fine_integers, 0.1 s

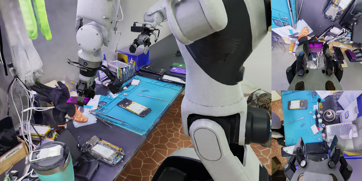R 418 -186 163, 3 71 -70, 99 -12 -8, 96. L 342 344 157, 24 10 -97, -36 93 0, 44. Camera -136 791 549, 44 -75 -49, -87 -50 0
41793,-18616,16329,-18717,-16119,-7097,9573,34215,34400,15685,-5274,28389,741,4431

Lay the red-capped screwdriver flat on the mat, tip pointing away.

43472,-18088,17263,-17566,-16748,-7642,9646,33844,33293,16965,-5181,28386,737,3347
